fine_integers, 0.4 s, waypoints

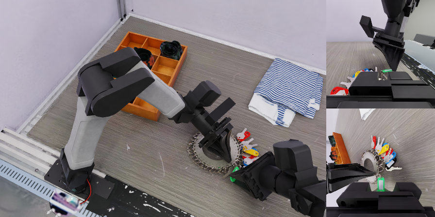R 167 -95 59, 39 46 -80, -35 -73 -59, 18. L 225 -64 39, -37 -90 -23, -93 36 11, 1. Camera -126 -3 719, 53 22 -82, 40 -92 1
16745,-9533,5937,-24532,6218,-3738,1798,22545,-6447,3921,11236,-14919,7474,138

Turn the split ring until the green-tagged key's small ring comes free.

16595,-9738,5446,-25460,6961,-4244,0,23311,-6561,7219,10703,-15073,8203,0
